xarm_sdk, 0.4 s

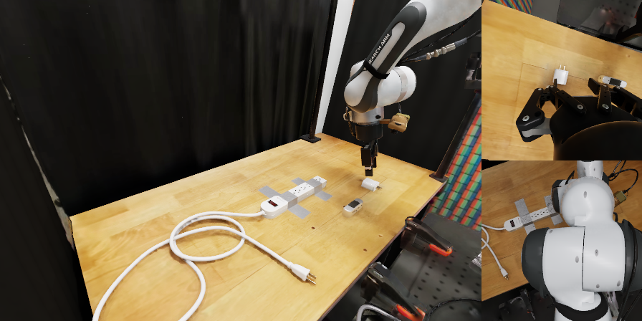R 397 -248 78, -29 -6 -95, -25 97 2, 76. Camera 146 543 460, 68 -58 -45, -64 -77 3
arm.set_servo_cartesian([397.0, -248.0, 77.9, 178.8, -17.4, -164.9])
arm.set_gripper_position(720)

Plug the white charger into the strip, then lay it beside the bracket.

arm.set_servo_cartesian([401.3, -271.6, 65.6, 180.1, -20.9, -174.5])
arm.set_gripper_position(723)
